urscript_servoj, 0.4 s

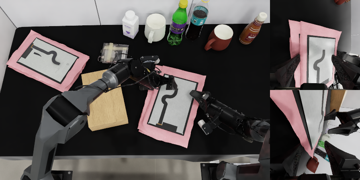R joints -22 90 -14 -69 -53 -86, 280 -240 58, 68 54 -50, 23 49 84, 62. L joints -43 127 -99 -36 45 -4, 337 -119 50, 2 -60 -80, -28 -77 58, 99. Camera -11 -3 857, 39 0 -92, -4 -100 -1
servoj([-0.3887, 1.5637, -0.2413, -1.2048, -0.9259, -1.4949]) # right
rq_move(96) # right
servoj([-0.7461, 2.2080, -1.7200, -0.6315, 0.7774, -0.0614]) # left
rq_move(3) # left

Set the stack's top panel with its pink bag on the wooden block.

servoj([-0.3178, 1.6279, -0.2282, -1.0827, -1.0301, -1.5639]) # right
rq_move(214) # right
servoj([-0.7461, 2.2139, -1.7255, -0.6316, 0.7901, -0.0673]) # left
rq_move(1) # left
